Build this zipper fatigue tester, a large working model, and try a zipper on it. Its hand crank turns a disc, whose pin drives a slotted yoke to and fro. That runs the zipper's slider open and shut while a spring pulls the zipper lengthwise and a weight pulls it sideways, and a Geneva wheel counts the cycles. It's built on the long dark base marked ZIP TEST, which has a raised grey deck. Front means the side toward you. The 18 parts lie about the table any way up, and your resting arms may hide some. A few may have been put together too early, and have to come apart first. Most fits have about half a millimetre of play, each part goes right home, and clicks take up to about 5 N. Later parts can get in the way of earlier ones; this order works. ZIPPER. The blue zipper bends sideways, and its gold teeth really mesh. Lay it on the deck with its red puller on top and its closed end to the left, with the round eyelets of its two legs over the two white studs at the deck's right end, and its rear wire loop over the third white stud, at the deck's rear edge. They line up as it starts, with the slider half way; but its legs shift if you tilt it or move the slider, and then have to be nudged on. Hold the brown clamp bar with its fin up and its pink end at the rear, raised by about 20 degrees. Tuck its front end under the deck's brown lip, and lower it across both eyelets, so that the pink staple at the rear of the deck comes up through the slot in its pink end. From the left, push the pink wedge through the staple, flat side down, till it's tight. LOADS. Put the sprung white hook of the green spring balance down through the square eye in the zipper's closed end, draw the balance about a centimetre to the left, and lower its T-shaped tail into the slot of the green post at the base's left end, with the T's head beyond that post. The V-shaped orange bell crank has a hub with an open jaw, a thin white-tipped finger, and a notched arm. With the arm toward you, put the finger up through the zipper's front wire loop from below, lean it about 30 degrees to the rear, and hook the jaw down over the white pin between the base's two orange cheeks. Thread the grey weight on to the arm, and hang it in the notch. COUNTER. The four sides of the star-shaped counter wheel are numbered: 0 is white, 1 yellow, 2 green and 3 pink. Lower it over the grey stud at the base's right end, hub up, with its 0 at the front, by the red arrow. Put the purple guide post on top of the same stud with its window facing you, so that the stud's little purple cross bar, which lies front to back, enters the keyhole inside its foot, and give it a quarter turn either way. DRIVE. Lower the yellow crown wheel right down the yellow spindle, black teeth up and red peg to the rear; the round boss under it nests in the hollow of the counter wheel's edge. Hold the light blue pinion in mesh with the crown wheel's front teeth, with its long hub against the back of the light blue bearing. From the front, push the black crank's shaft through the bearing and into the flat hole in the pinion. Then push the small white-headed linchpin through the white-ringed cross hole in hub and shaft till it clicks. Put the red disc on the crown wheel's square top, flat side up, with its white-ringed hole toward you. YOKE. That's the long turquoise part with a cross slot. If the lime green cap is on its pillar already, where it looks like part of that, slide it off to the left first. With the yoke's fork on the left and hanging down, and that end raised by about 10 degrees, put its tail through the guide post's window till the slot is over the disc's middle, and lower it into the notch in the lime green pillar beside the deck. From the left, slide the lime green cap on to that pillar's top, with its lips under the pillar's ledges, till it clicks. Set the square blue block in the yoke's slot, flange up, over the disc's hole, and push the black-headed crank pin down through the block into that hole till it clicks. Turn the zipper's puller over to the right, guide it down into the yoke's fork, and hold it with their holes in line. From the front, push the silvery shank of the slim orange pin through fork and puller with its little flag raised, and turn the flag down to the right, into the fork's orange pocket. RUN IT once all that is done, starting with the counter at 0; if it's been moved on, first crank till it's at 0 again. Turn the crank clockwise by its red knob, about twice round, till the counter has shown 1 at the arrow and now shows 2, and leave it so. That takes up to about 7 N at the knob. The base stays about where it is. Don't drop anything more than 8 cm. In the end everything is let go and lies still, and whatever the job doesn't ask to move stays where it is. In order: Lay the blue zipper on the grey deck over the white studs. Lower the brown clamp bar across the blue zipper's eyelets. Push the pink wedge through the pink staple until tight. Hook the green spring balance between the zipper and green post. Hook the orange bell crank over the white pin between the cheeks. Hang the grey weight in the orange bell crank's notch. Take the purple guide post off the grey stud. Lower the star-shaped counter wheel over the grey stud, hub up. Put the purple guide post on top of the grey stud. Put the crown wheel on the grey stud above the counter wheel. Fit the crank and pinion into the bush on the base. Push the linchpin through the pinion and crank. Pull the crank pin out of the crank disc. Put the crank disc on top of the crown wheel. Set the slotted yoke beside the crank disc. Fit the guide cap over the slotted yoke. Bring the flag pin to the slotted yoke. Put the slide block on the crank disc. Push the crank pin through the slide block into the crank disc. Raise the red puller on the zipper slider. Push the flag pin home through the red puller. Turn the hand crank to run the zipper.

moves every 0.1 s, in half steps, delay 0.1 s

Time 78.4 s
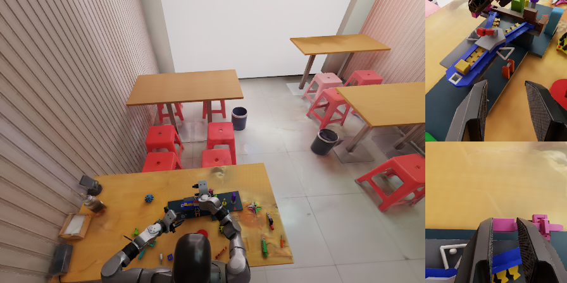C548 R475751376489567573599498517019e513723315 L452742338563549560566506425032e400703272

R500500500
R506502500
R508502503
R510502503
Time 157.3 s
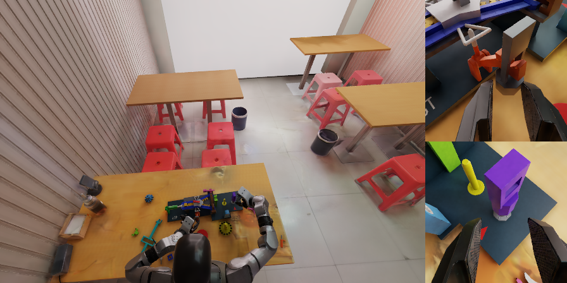C548 R525756363441570541559503581039e550718300 L469761338549551571582500443023e409732278

L500510502
L500510502
L500512502
L500508500
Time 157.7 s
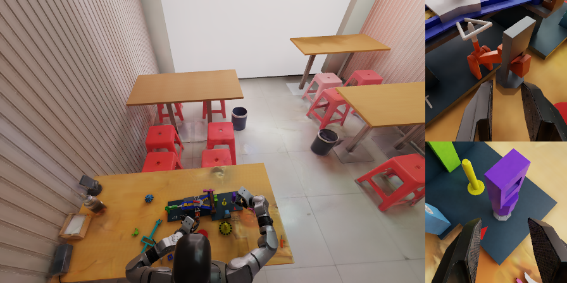C548 R525756363441570541559503581039e550718300 L469763339549551571582500443023e410732278

hold
hold
hold
hold
hold
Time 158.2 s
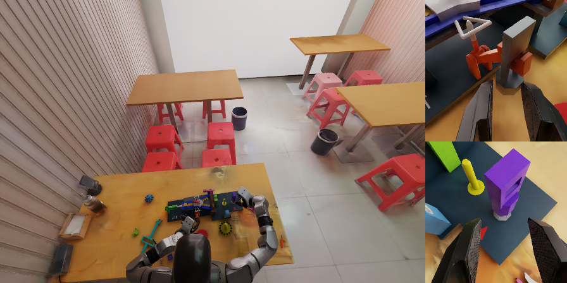C548 R525756363441570541559503581039e550718300 L469764339549550571582500443023e410733278

L498502500500498502519
L498502500500498502519
L500502500500500500513
hold
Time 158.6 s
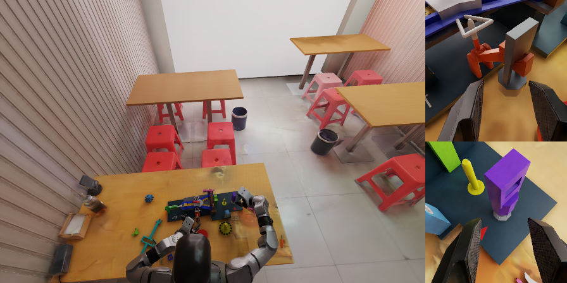C548 R525756363441570541559503581039e550718300 L469764339549550571582500443040e410733278

hold
hold
hold
L498494494
L493490487
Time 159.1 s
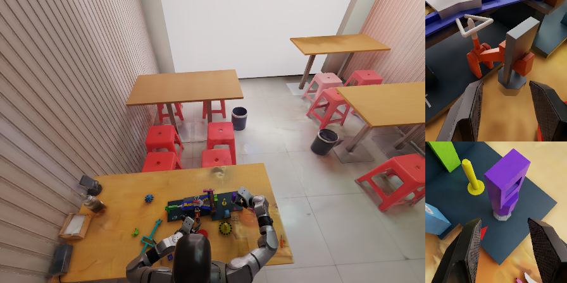C548 R525756363441570541559503581039e550718300 L469764339549550571582500443040e410733277

L486482477
L478474472
L480470470
L482470473
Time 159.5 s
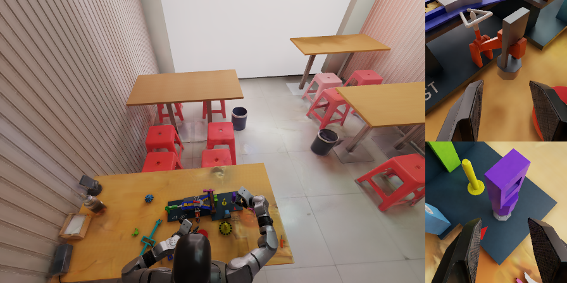C548 R525756363441570541559503581039e550718300 L466762334549551571582501443040e407730274

L491478483
L496488494
L500494500
hold
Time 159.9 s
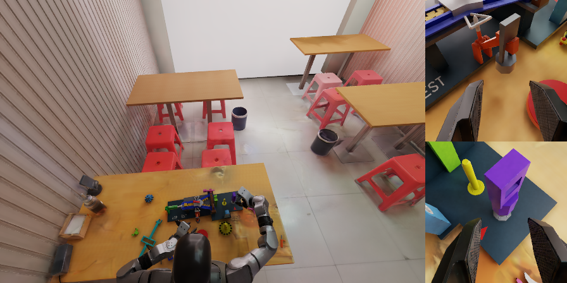C548 R525756363441570541559503581039e550718300 L464759331550550571582500443040e405727271

hold
hold
hold
hold
R494508506
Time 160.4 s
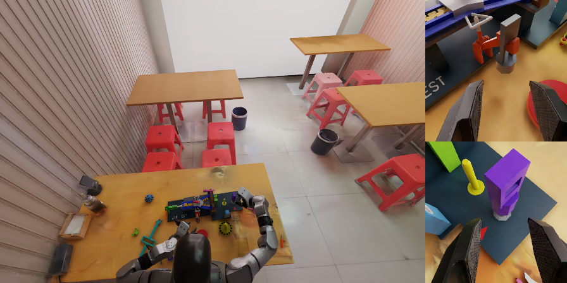C548 R525756363441570541559503581039e550718300 L464759331549550571582500443040e405726271

R487516509
R485520515502500498500
R483522515
R481524515
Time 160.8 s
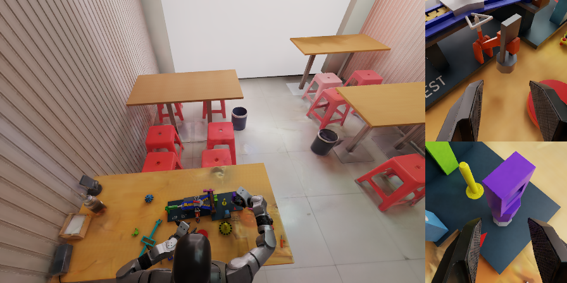C548 R523758364441569541559503581039e548719302 L464759331549550571582500443040e405726271

R481526515
R487518509
R496510506
hold
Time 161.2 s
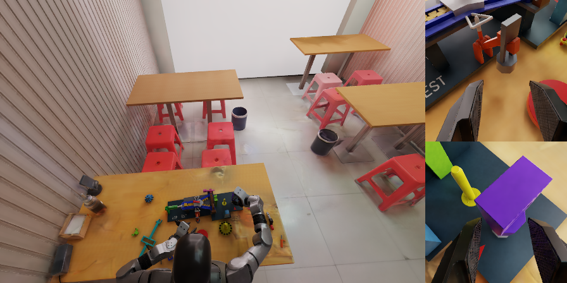C548 R520761367441569542559502580039e545721304 L464759331549550571582500443040e405726271

hold
R494500500500498500472
R494500500500498500472
R496500500500498500485
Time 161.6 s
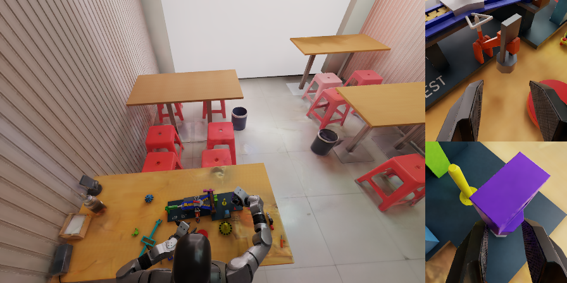C548 R520762367442570542559502580025e545721304 L464759331549550571582500443040e405726271

R498500502500500500488
R498500500500500500488
R498500500502500500488
hold
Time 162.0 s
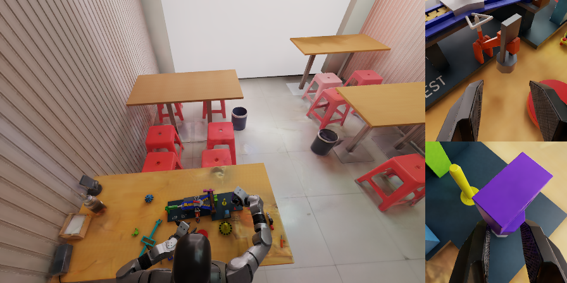C548 R520762367442570541559502581024e545721304 L464759331549550571582500443040e405726271

hold
hold
hold
R498500500500508500490
R498500500500516500490
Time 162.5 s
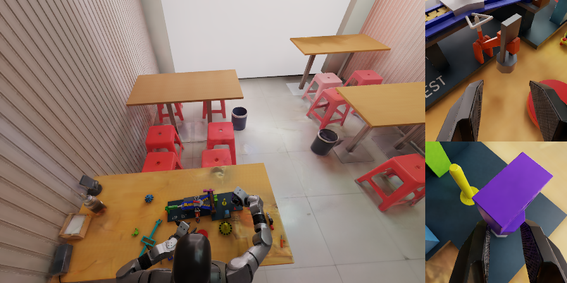C548 R520762367442570542559501580024e545721303 L464759331549550571582500443040e405726271

R498500502500528502490
R498500502500536502490
R498500502500542502490
R498500500500544502490
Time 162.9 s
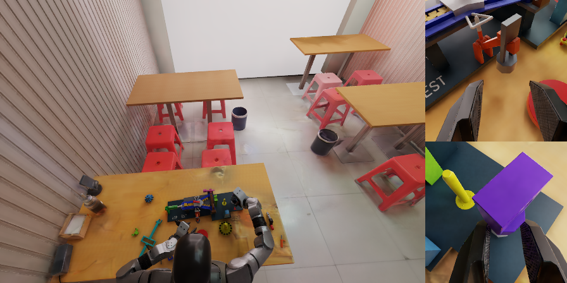C548 R520762367450570551572501570024e547723301 L464759331549550571582500443040e405726271

R498500500500544502490
R500500500500544502490
R500500500500542502490
R498502500500542502490
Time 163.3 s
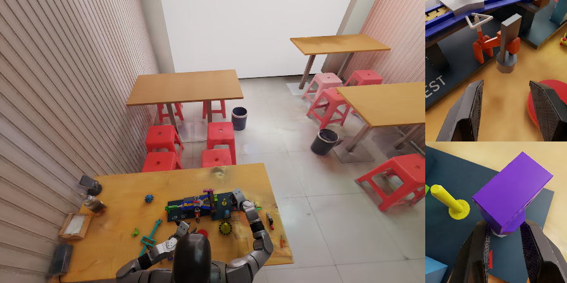C548 R520762367465570562588501548024e545727298 L464759331549550571582500443040e405726271

R498502500500542502490
R500502500500542502490
R500502500500542502490
R500500500502542502490
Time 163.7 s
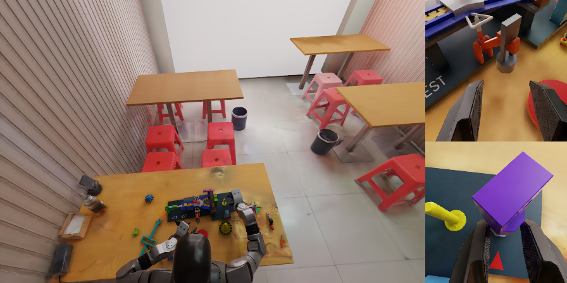C548 R520762367482570569597501524024e539734298 L464759331549550571582500443040e405726271

R500500500502542500490
R500500500500542500490
R500500500500542500490
R498500500500540500490
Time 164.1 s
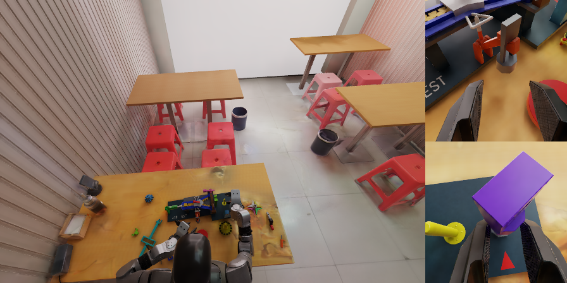C548 R519762367502570571600501497024e528739299 L464759331549550571582500443040e405726271

R498500500502538500490e456508501
R500500500502538500490e460504501
R496500502502540500490
R498498502500540500490
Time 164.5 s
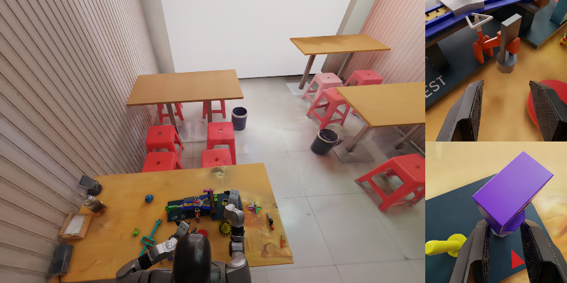C548 R519762367519570569596501472024e518741299 L464759331549550571582500443040e405726271

R498498500500540500490
R498498500502538498490
R498498502502532498490
R498498502500524496490
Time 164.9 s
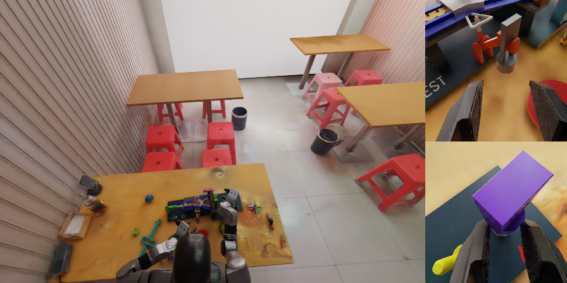C548 R519762367535571561586503448024e510740300 L464759331549550571582500443040e405726271

R498498502500512496490
hold
hold
hold
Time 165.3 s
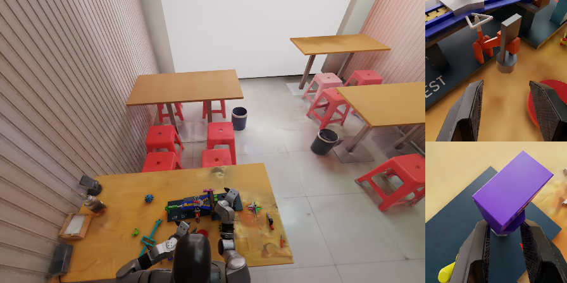C548 R519762367541571558581502441024e508739301 L464759331549550571582500443040e405726271

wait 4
R498498500502498498490
R498498500502498500490
R496494500
R496492500
R496488500
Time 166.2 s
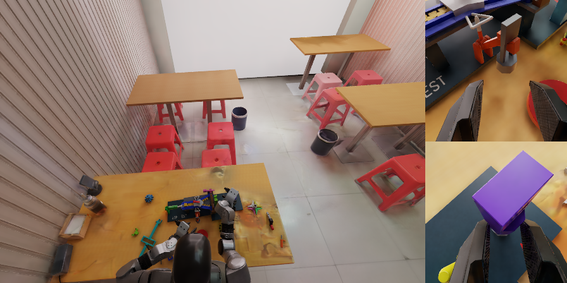C548 R519762367540571558581503441024e508739301 L464759331549550571582500443040e405726271

R500500500500500500490
hold
hold
hold
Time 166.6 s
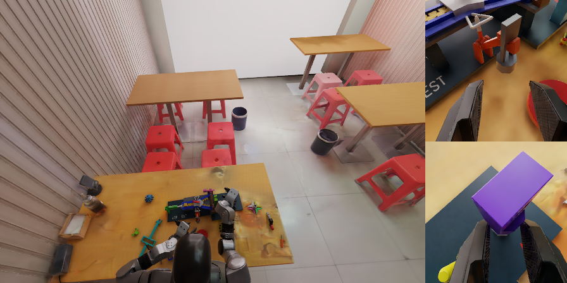C548 R519762367540571558581503441024e508739301 L464759331549550571582500443040e405726271

R496496502
R494496504502498496490
R494494504502492496490
R494494504502488498490
R496492504502498498490
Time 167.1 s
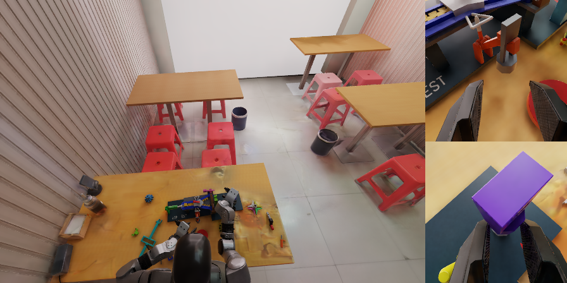C548 R519762367540571558581503442024e507739301 L464759331549550571582500443040e405726271

R496488504504512498490
R496486504504504498490
R494486504504488498490
R494482504502492498490
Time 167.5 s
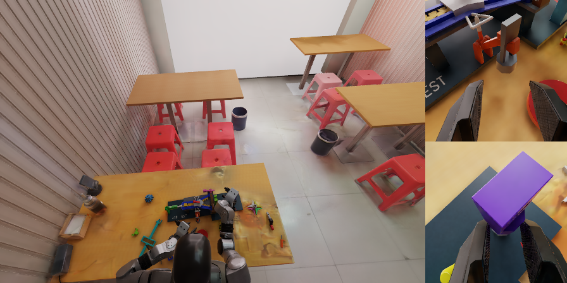C548 R519761367541571557580503440024e507739301 L464759331549550571582500443040e405726271

R496484504502506498490
R496484502502506498490
R494486502502496498490
R494482502500492498490
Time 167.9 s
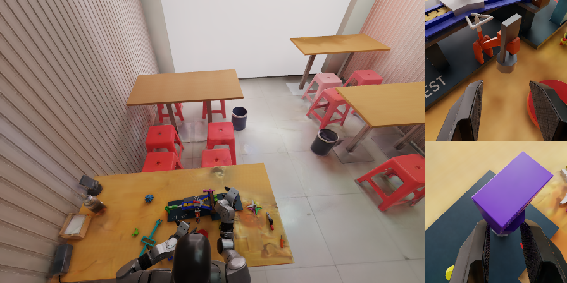C548 R519760367541571557579503439024e507738302 L464759331549550571582500443041e405726271

R496480502500494498490
R496482502
R496482502
R496480502
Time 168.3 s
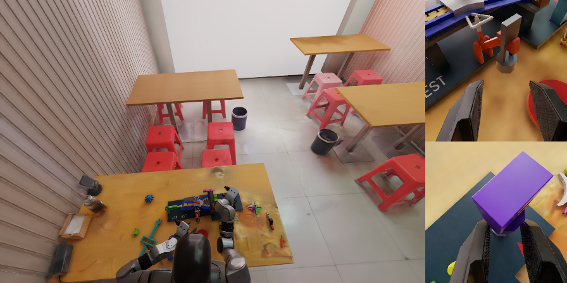C548 R519758367541571557580502440024e507738302 L464759331549550571582500443041e405726271

R496480502
R492480503
R492484503e484492503
R490486501e482492503
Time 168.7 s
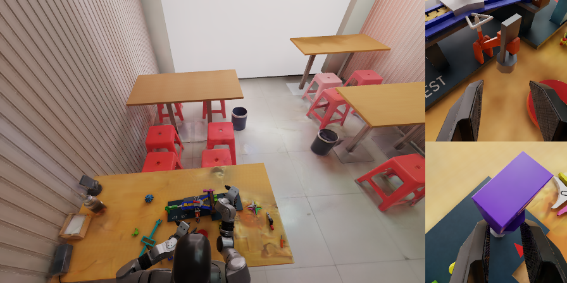C548 R520755367541571557580502440024e506737303 L464759331549550571582500443041e405726271

R494484502
R498482502
R494480504
R492484503
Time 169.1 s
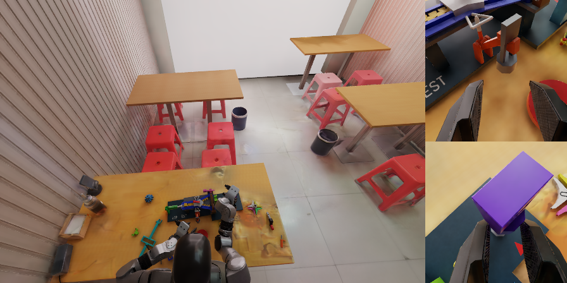C548 R519754367541571557580502440024e504736304 L464759331549550571582500443041e405726271

R490488503
R490490503
R490490503
R490492503
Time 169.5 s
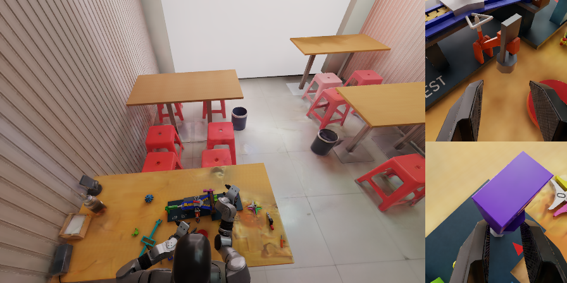C548 R520753367541571557580502440024e504735304 L464759331549550571582500443041e405726271

R490492503
R492494503
R494496502
R496498502
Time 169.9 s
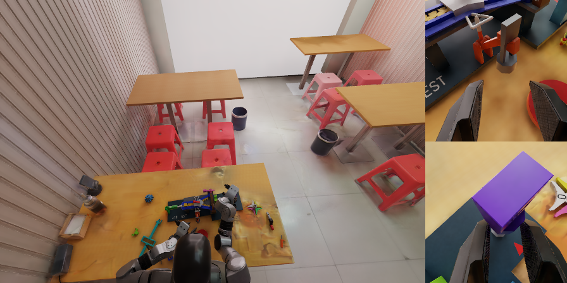C548 R519752367541571558580502441024e504735304 L464759331549550571582500443041e405726271

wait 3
R506500500502502500490e504502500
R524498502506506500490e516508497
R550496502514510499490e537518493
R572492499522514498490e555526484
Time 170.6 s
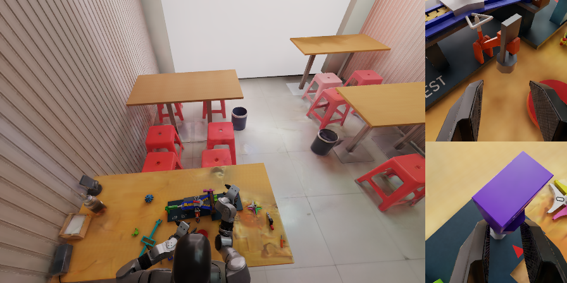C548 R522752367543569558580502439024e506736303 L464759331549550571582500443041e405726271

R583486496526514496490e572532473
R583480490531510494490e583530464
R576480482531504492490e594526451
R560484474529496492490e599520439
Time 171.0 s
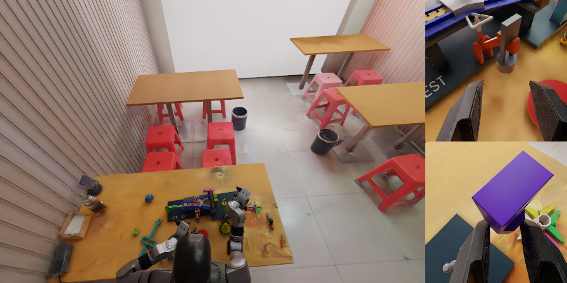C548 R538751365551558563574507434024e519741298 L464759331549550571582500443041e405726271

R541490467523488494490e601506431
R521504459512480497490e598492425
R504518450502476500490e592478423
R490534439492476505490e584466426
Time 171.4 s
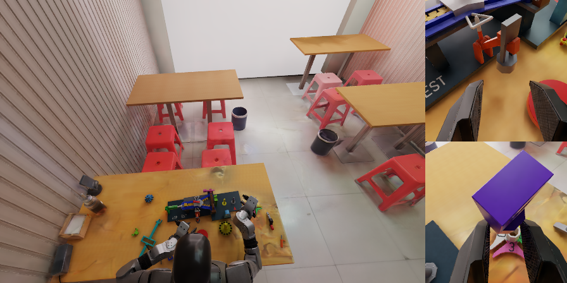C548 R546752358549548573581506441024e538742285 L464759331549550571582500443041e405726271

R485548429483478511490e573456429
R484554423477482514490e561452438
R486552421475488514490e548450449
R489542427475492512490e537454461
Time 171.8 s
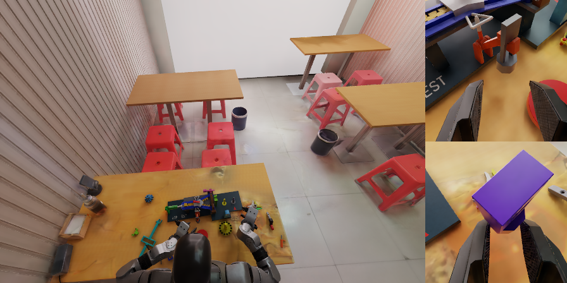C548 R543762344536560571589502454024e551735273 L464759331549550571582500443041e405726271

R496532442479498510490e526462472
R503516464487500507490e515476483
R509502485e509488491
R514494497
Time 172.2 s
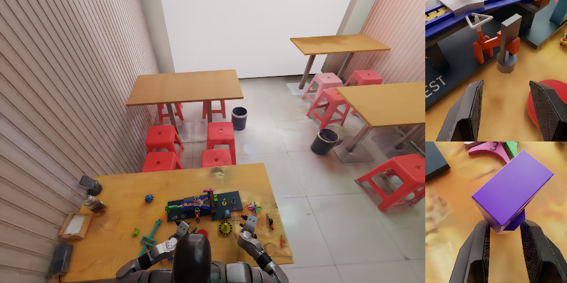C548 R540768334528571564591502458024e555729269 L464759331549550571582500443041e405726271

R516490503504506498490
R518490503504506498490
R518492503504506496490
R518492503504506496490
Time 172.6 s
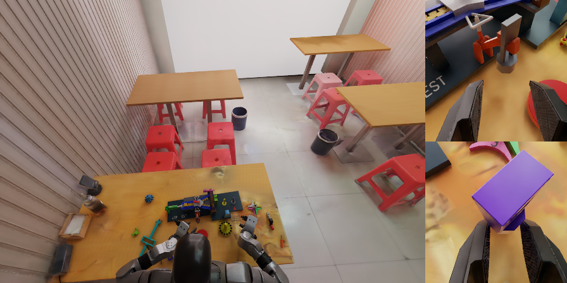C548 R539768334528572564591502458024e555729269 L464759331549550571582500443041e405726271

R516492503504504498490
R512494503
R508496503
R504498502
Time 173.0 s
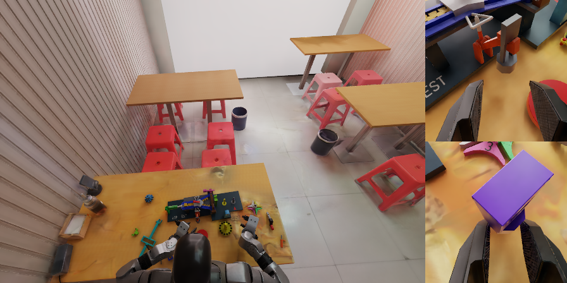C548 R541768334529571564590503456024e556728268 L464759331549550571582500443041e405726271

hold
hold
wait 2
R500506500
R502514498498500498490
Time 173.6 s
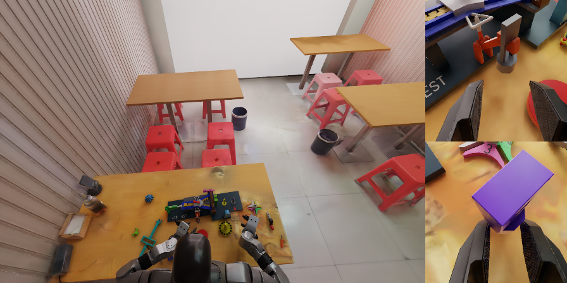C548 R541768334529571564590503456024e556728268 L464759331549550571582500443041e405726271

R500522498
R498524498
R496520500
R496514500
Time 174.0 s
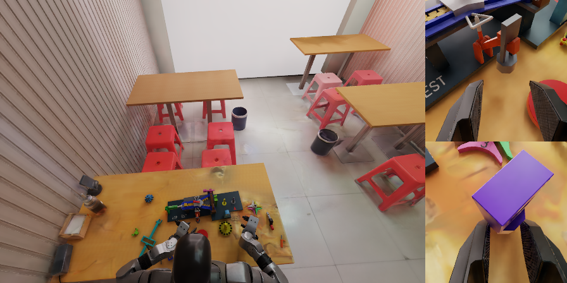C548 R542770334530571564590501456024e555730268 L464759331549550571582500443041e405726271

R496512500
R496510500
R496508500
R496504500
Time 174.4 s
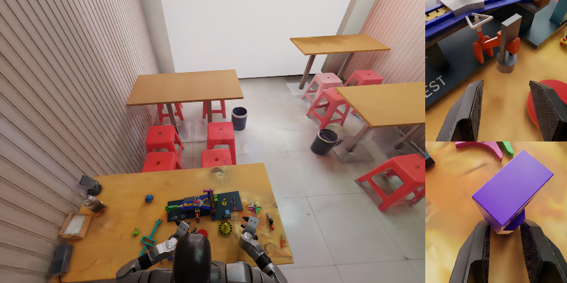C548 R542772334531571564590501456024e554730268 L464759331549550571582500443041e405726271

R496502498
R496502498
R494502498
R496504498
R496502498
R496502498
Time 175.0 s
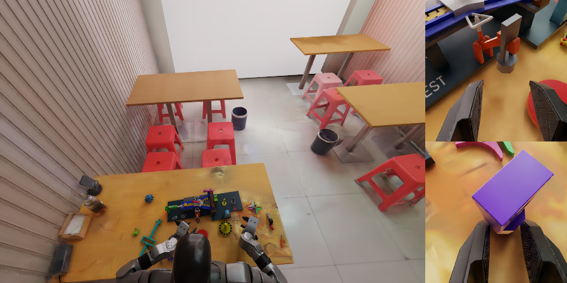C548 R542772334530571564590501456024e554730268 L464759331549550571582500443041e405726271

R496502498
hold
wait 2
R500502500500500502515
R500502500500500502515
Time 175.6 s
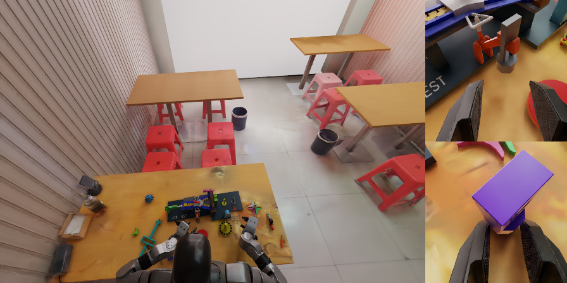C548 R542772334530571564590502456025e554731268 L464759331549550571582500443041e405726271

R500502500500500500511
hold
hold
R502498502
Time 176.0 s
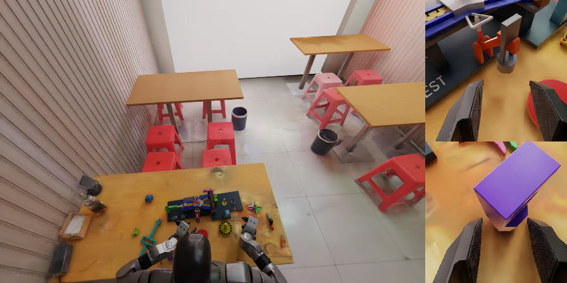C548 R541773334529571564590502456038e554731267 L464759331549550571582500443041e405726271

R502496502
R500490496
R497482492
R490470479
R484462471
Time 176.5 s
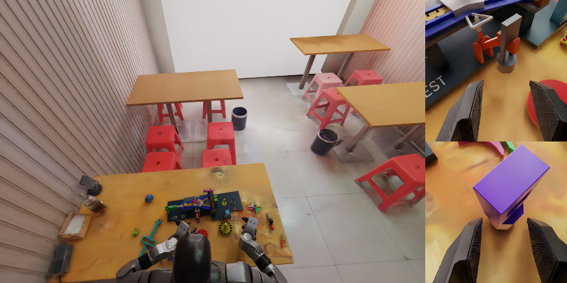C548 R541771333530571564590501456038e555730267 L464759331549550571582500443041e405726271

R482462469
R482462473
R487476485
R492488493
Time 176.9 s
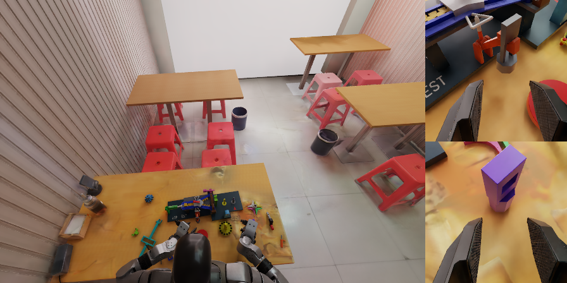C548 R539765328530570564590501456038e556728264 L464759331549550571582500443041e405726271

R498496498
hold
hold
hold
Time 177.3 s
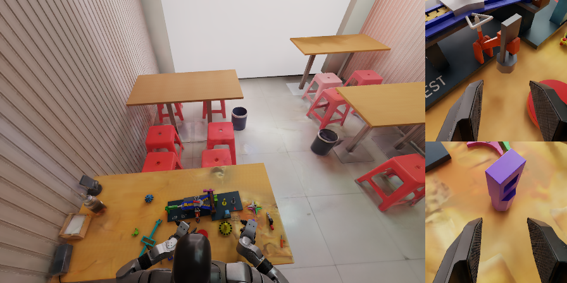C548 R538764327530570565590502456038e556727264 L464759331549550571582500443041e405726271

hold
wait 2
R503470508508502497500
R505438516515502493500
R518406549529504488500
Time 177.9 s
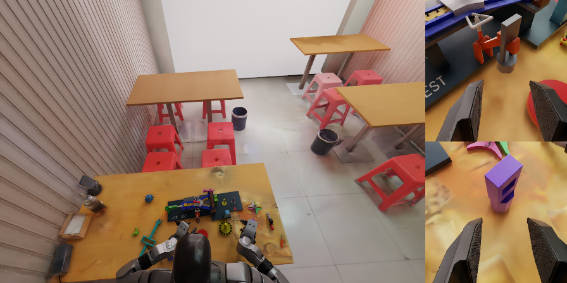C548 R539761328531568566590501456038e556726265 L464759331549550571582500443041e405726271

R531392574539504483500
R550390588544510479500
R564394589542516477500
R578392586542522477500
